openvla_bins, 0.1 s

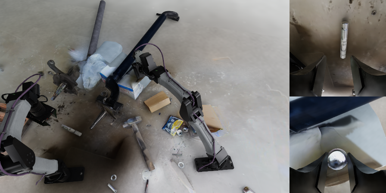R -45 -162 1039, -51 -29 81, 79 -53 31, 36. L -509 128 860, -22 44 87, 40 -77 50, 46. Camera 945, -1 -53 -85

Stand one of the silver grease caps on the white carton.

127 129 132 128 128 128 67 128 128 128 128 128 128 135
